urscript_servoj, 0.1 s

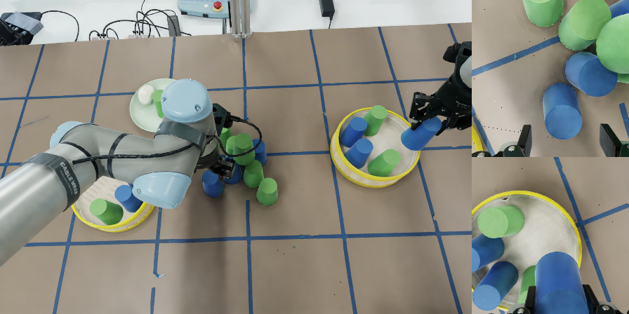R joints 70 -85 107 -113 -89 0, 518 -415 192, 0 0 -100, -34 -94 0, 47. L joints -107 -103 -111 -56 91 3, 459 90 114, 0 0 -100, -34 -94 0, 68. Camera 188 -5 813, 40 4 -91, -2 -100 -5
servoj([1.2238, -1.4844, 1.8679, -1.9681, -1.5549, -0.0062]) # right
rq_move(121) # right
servoj([-1.8733, -1.8050, -1.9334, -0.9767, 1.5799, 0.0438]) # left
rq_move(62) # left

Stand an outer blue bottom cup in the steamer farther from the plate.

servoj([1.2211, -1.4385, 1.9408, -2.0868, -1.5547, -0.0088]) # right
rq_move(232) # right
servoj([-1.8713, -1.8408, -1.9614, -0.9146, 1.5799, 0.0458]) # left
rq_move(61) # left
